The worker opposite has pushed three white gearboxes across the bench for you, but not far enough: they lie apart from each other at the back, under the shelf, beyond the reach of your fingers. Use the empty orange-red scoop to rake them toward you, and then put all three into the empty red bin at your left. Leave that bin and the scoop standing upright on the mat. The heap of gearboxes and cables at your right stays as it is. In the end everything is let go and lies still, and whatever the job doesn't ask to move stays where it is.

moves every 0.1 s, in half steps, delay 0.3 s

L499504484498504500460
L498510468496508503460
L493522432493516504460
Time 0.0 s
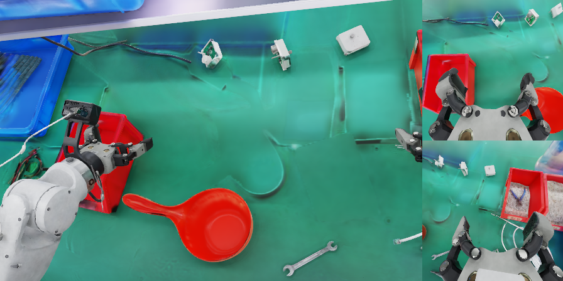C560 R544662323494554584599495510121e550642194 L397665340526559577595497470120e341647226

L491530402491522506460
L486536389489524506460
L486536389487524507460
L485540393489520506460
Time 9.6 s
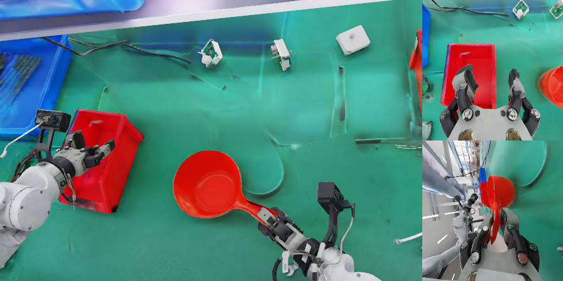C560 R464684296436531571530594485014e502654175 L372674344521560577597498475072e319623229

R479428557556496452490
R475436568560496445490
R473442571559494446490
R475448568555494446490
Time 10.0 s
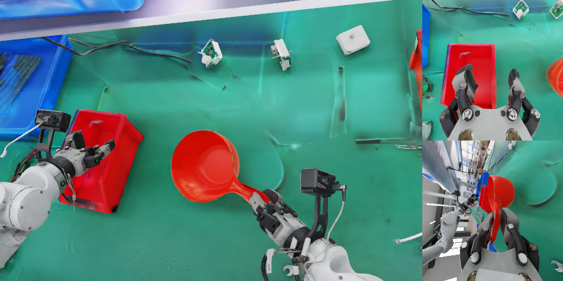C560 R463672302442526578553584511014e504655176 L372674344521560577597498475072e319623229

R472454577554494442490
R468458586551492439490
R465472603544490434490
R464482615537490431490
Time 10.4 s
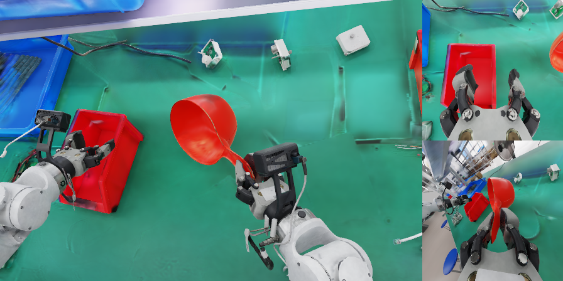C560 R459662317448515584579545541013e508659188 L372674344521560577597498475072e319623229

R463492622529492431490
R463496622526492434490
R460498626525492432490
R459498631524492428490
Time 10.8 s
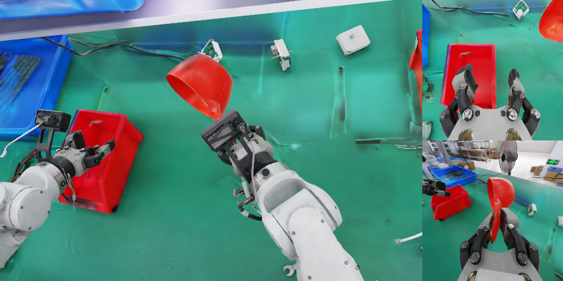C560 R453659338450515585585490551013e511662212 L372674344521560577597498475072e319623229

R457498633526492426490
R459496634526492426490
R464498617522494436490
R469494600518494447490
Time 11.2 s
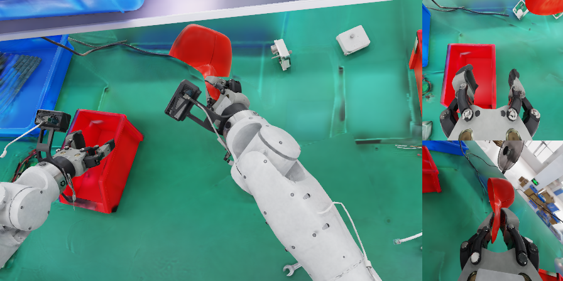C560 R446661363456525586565442550013e510655240 L372674344521560577597498475072e319623229

R479498569513496463490
R487494549509498474490
R494498524506498487490
R496494509
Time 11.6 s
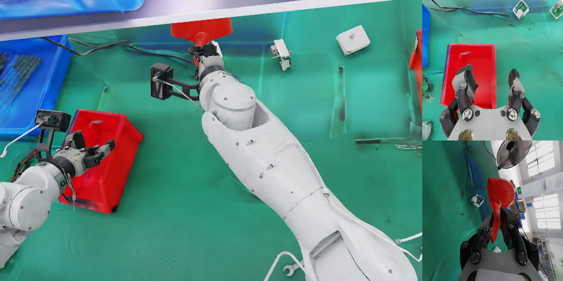C560 R440661384464530588532415541013e503642261 L372674344521560577597498475072e319623229

hold
hold
R498496500
hold
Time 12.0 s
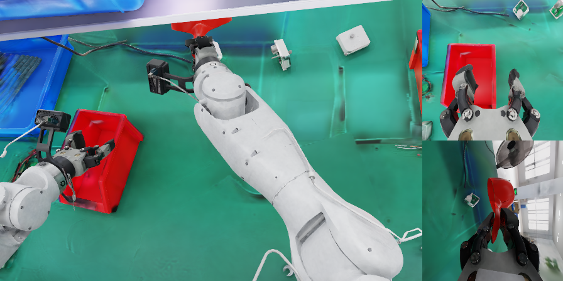C560 R438661389465530589524411539013e500637266 L372674344521560577597498475072e319623229

hold
R500512500
R500528498
R499564496498498502490
R499590494
R501594484496498501490
R497580472
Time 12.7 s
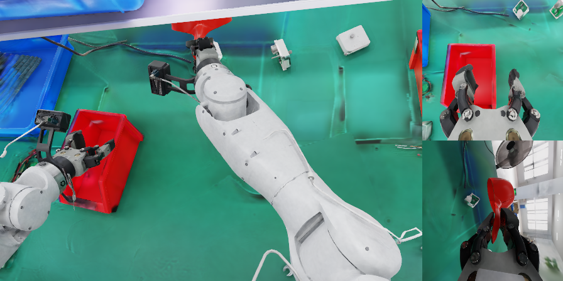C560 R438664389465528589524411538013e499637265 L372674344521560577597498475072e319623229

R493548453496498503490
R490526437497496505490
R497512415499492506490
R502514398500488508490
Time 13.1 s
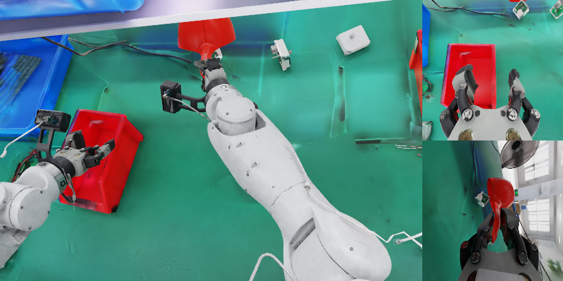C560 R437678386463529588525411539013e498640262 L372674344521560577597498475072e319623229

R504516385500486510490
R503514383500486510490
R503514381500484508490
R503514383500484510490
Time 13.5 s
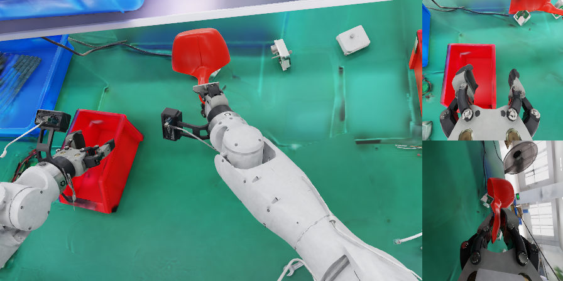C560 R436680369456526586527412540013e508649251 L372674344521560577597498475072e319623229

R504514385500484510490
R502516385498484511490
R501514390498486511490
R501514394500486508490
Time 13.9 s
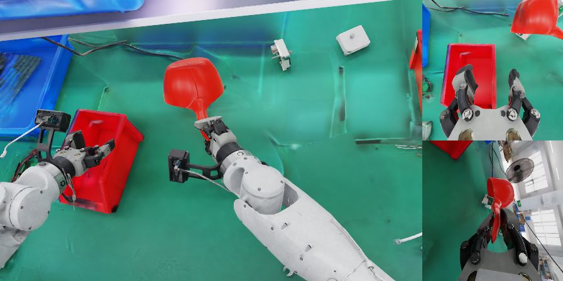C560 R436681346445521581528414542013e521655237 L372674344521560577597498475072e319623229

R501510414499488506490
R503508432499490504490
R507480482498494502490
R509460523
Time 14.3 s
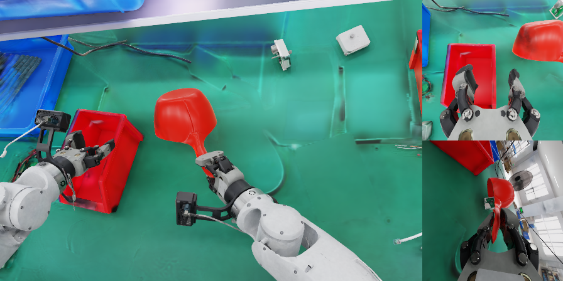C560 R436682326436517575530416545013e531655225 L372674344521560577597498475072e319623229

R529438562502506502490
R543434575502510502490
R565444581502514500490
R582452584502518500490
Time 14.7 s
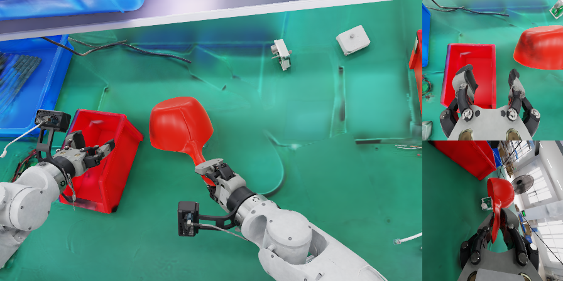C560 R437678324433517572529417547013e534654223 L372674344521560577597498475072e319623229

R595470587500520500490
R597482589500522500490
R597492589500522498490
R595498589500522498490
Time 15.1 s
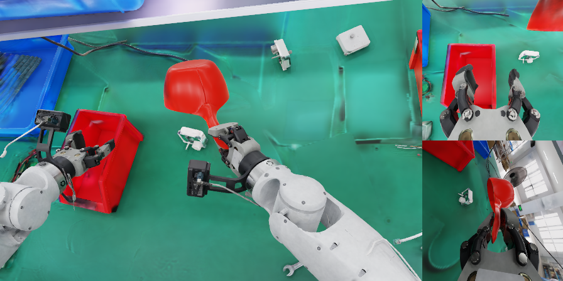C560 R449668339440516578535417544013e536652228 L372674344521560577597498475072e319623229

R591498588500522500490
R586496585502520500490
R584496585502520500490
R587496587500520500490
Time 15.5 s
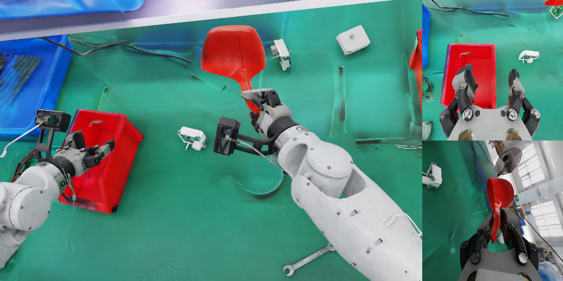C560 R468667356452517586540417538013e536650234 L372674344521560577597498475072e319623229

R566496566500516502490
R548496548500510500490
R521500522
R510498508
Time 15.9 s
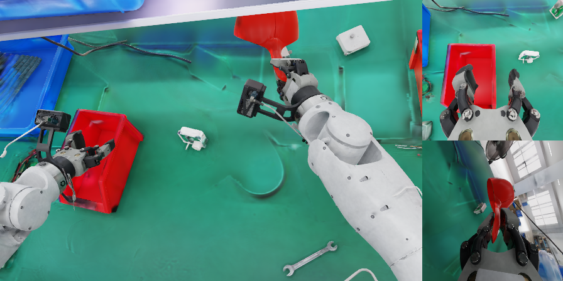C560 R484667372464516592545416532013e534648241 L372674344521560577597498475072e319623229

hold
hold
hold
R502514500
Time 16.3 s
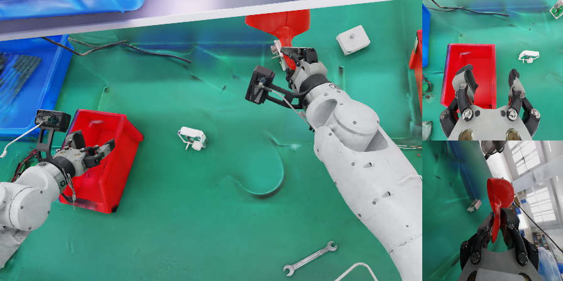C560 R488666377466516593545416531013e533647244 L372674344521560577597498475072e319623229

R500528500
R500562498
R497586496
R493586483
R486566472
R474536450
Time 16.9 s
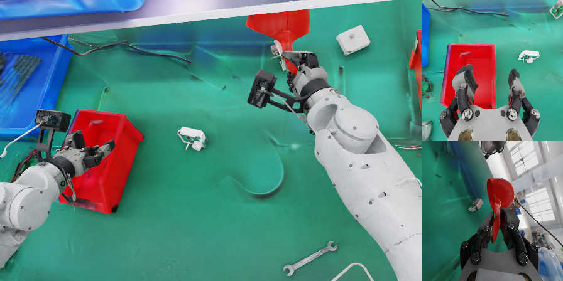C560 R488673377466515593546416530013e531648243 L372674344521560577597498475072e319623229

R468518433498496500490
R462508412500494500490
R464508399500494500490
R453510389498492500490
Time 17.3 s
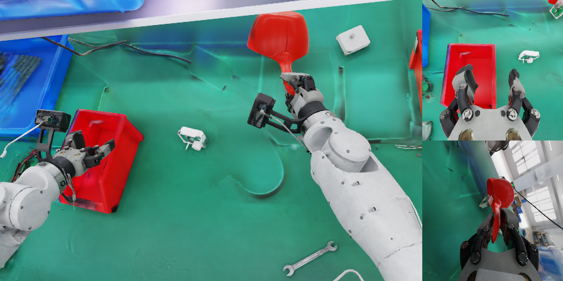C560 R484683370466516593546417531013e529651239 L372674344521560577597498475072e319623229

R455508387498492500490
R455506387498492500490
R455508389498492498490
R453508389498492498490
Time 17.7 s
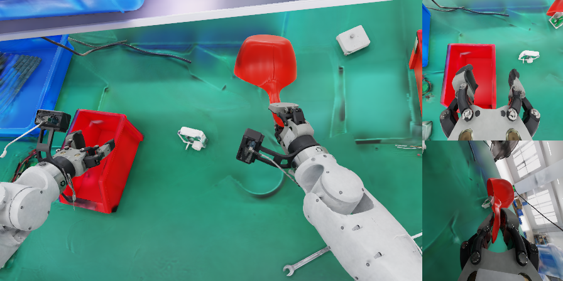C560 R476683351463515591545417532013e535653226 L372674344521560577597498475072e319623229

R453506387498492500490
R455506387498492500490
R455508387498492500490
R464506409498494500490
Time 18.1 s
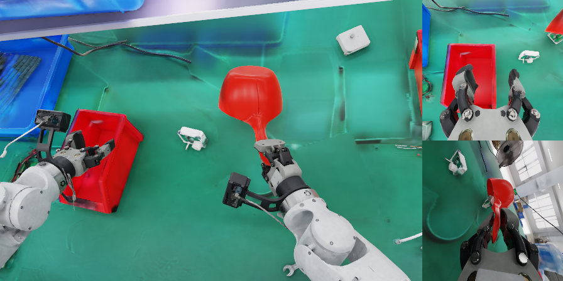C560 R467683330458516590543416534013e540652213 L372674344521560577597498475072e319623229

R472504430
R494480479
R506462511
R534442550
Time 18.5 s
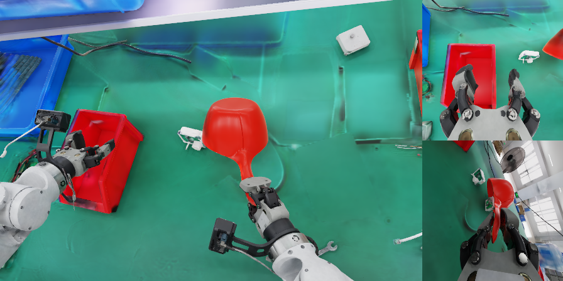C560 R460683312455515588541416536013e542650204 L372674344521560577597498475072e319623229

R550436570
R578442582504506497490
R592452586504510499490
R605466589502512498490
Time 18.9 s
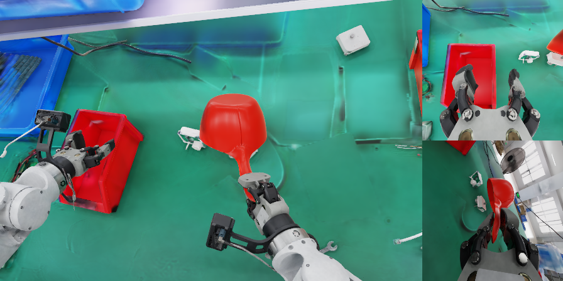C560 R462676315454517587542418538013e545648205 L372674344521560577597498475072e319623229

R610476590502512498490
R610484594502512498490
R612492594502512498490
R608496591502512498490
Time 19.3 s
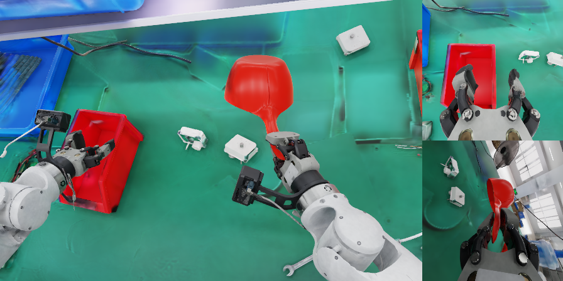C560 R479668332459516590544417535013e549645211 L372674344521560577597498475072e319623229

R603496588502512498490
R603496590502512500490
R608496595502512500490
R608496593500512500490
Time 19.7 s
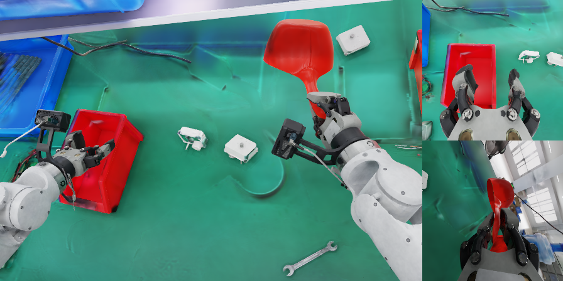C560 R500667349466516592545417532013e550643219 L372674344521560577597498475072e319623229

R606494591500512500490
R579494568500510500490
R554494548500506500490
R523498522
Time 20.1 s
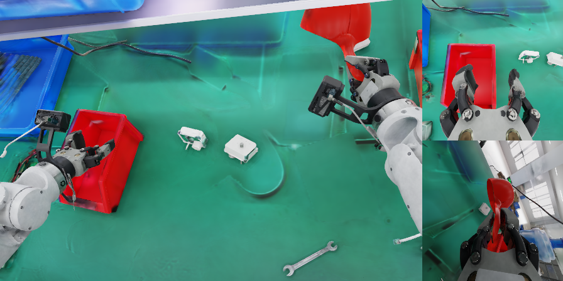C560 R520667367472516595548417528013e548642229 L372674344521560577597498475072e319623229

R510500508
hold
hold
hold
